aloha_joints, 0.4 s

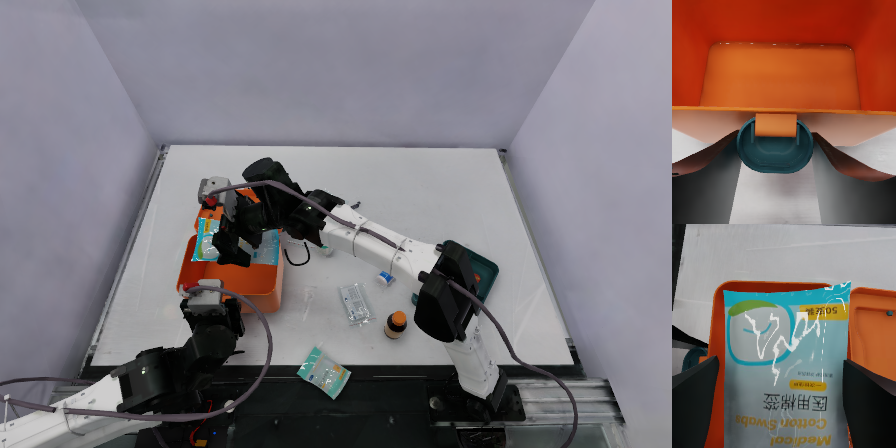R joints 55 124 117 -23 -32 -18, 283 223 221, 1 90 -43, 100 1 2, 82. L joints -62 21 15 -31 -57 -34, 186 232 107, 94 0 -33, 1 -100 2, 49. Camera -96 9 839, 56 -2 -83, -2 -100 2
[-1.089, 0.365, 0.254, -0.547, -0.989, -0.599, 0.57, 0.956, 2.159, 2.036, -0.402, -0.555, -0.318, 0.96]

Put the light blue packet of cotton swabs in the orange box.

[-1.091, 0.371, 0.256, -0.558, -0.986, -0.585, 0.06, 0.986, 2.322, 2.095, -0.406, -0.503, -0.329, 0.90]
